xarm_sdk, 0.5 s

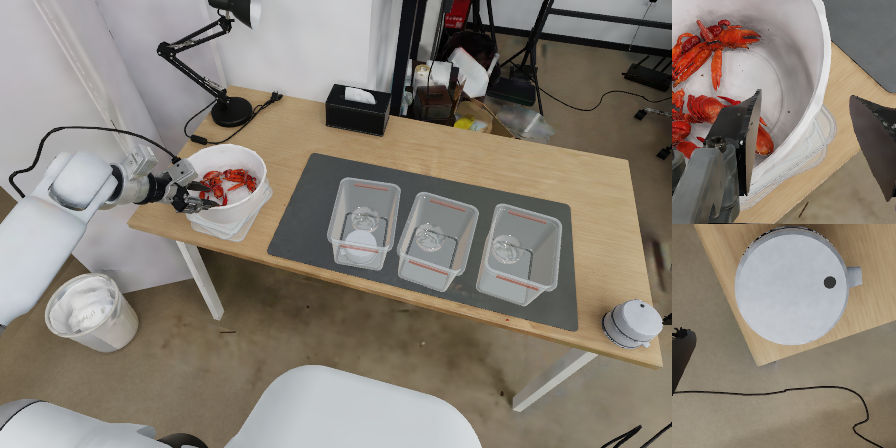R 549 -566 149, 4 8 -100, 93 -36 1, 101. L 534 452 201, 58 -31 -75, -64 -74 -20, 45. Camera 37 7 924, 56 16 -81, 26 -97 -1
right.set_servo_cartesian([548.6, -565.7, 148.8, 179.7, -5.1, 68.7])
right.set_gripper_position(849)
left.set_servo_cartesian([534.1, 452.0, 201.0, -165.3, -38.9, -50.3])
left.set_gripper_position(381)

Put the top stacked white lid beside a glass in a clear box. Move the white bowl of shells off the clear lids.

right.set_servo_cartesian([546.5, -555.6, 79.9, 180.0, -5.2, 68.7])
right.set_gripper_position(850)
left.set_servo_cartesian([569.6, 417.4, 135.3, -165.5, -38.8, -50.4])
left.set_gripper_position(376)
